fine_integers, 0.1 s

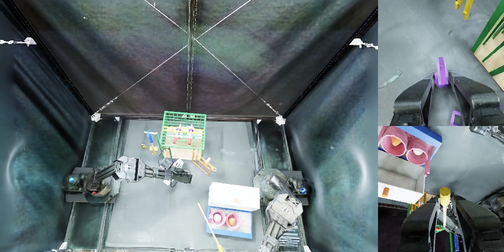R -293 -137 288, 37 19 -91, -45 89 0, 13. L 96 136 24, 41 64 -65, 84 -54 0, 19. Camera -216 10 1234, 44 -1 -90, 1 -100 2
-29261,-13693,28835,-6362,26430,1369,1304,9595,13605,2425,-22226,-12216,-10308,1870

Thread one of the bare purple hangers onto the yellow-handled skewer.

-29260,-13696,28809,-6366,26426,1343,0,9576,13608,2419,-22289,-12137,-10336,0
